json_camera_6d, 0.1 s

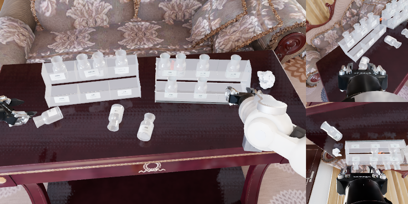R 262 -42 907, 7 -33 94, -100 -7 5, 53. L -384 18 910, 25 -8 97, 79 60 -15, 54. Camera 838, 1 -65 -76
{"right": {"position": [0.262, -0.042, 0.907], "rotation": [-0.045, 0.942, 0.331, -0.996, -0.066, 0.052], "gripper": 0.053}, "left": {"position": [-0.384, 0.018, 0.910], "rotation": [0.565, -0.797, -0.212, 0.787, 0.598, -0.149], "gripper": 0.054}}

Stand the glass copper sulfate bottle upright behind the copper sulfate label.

{"right": {"position": [0.300, -0.037, 0.879], "rotation": [-0.049, 0.952, 0.303, -0.997, -0.065, 0.043], "gripper": 0.054}, "left": {"position": [-0.392, 0.023, 0.923], "rotation": [0.676, -0.731, -0.095, 0.695, 0.675, -0.249], "gripper": 0.054}}
